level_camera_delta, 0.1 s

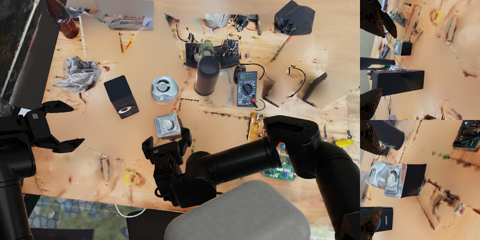R -42 1101 224, -4 75 66, -95 17 -25, 92. L -289 1010 227, 67 70 25, -40 5 92, 92. Camera 1202, 0 97 23, 100 0 0

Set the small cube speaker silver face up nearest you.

R498477488500500501500 L500500500500500500500
